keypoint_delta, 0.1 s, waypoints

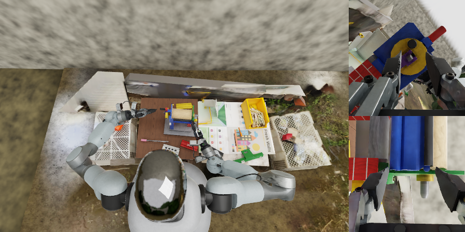R 113 1114 336, -42 5 91, 0 -100 5, 57. L -134 1083 414, 98 -16 11, -6 -76 -64, 29. Camera 1337, 0 94 33, 100 0 0

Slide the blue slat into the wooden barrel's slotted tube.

R512500498502497500502506500 L500500500500495498501502504
